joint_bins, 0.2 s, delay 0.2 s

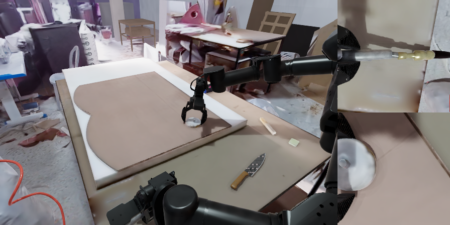R joints -77 -1 88 -39 10 8 71, 592 -4 57, 9 5 -100, 85 52 10, 90. L joints -2 64 6 -72 148 33 60, 431 573 68, 37 -7 -93, 89 -26 37, 21. Camera 129 820 716, 52 -67 -53, -79 -61 0

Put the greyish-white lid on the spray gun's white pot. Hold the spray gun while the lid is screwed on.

126 123 128 117 127 133 131 118 127 128 128 126 130 126 133 0
